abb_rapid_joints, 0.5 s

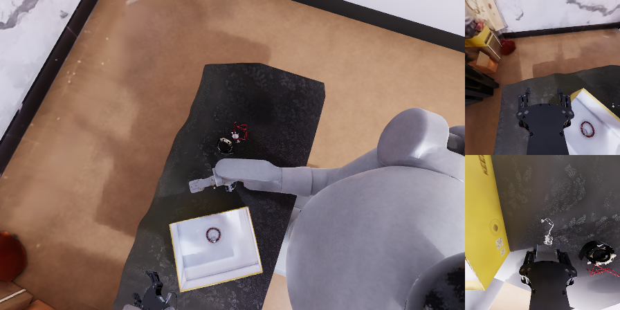R joints 3 -10 -13 -77 -73 68 63, 332 -90 56, 4 3 -100, 57 -82 0, 45. L joints 15 27 -4 -105 -21 36 -9, 458 324 228, 80 -11 -59, -15 -99 -2, 69. Camera 287 -37 1021, 6 -17 -98, -94 -35 0
T_ROB_R: MoveAbsJ [2.9,-9.9,-13.5,-76.7,-73.4,67.7,63.4], vmax, fine, tool0;
T_ROB_R: g_MoveTo 45.0;
T_ROB_L: MoveAbsJ [15.5,27.5,-4.3,-104.9,-20.8,36.2,-9.2], vmax, fine, tool0;
T_ROB_L: g_MoveTo 69.4;

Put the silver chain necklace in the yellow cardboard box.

T_ROB_R: MoveAbsJ [5.1,-10.9,-10.6,-69.7,-64.9,68.2,52.8], vmax, fine, tool0;
T_ROB_R: g_MoveTo 46.3;
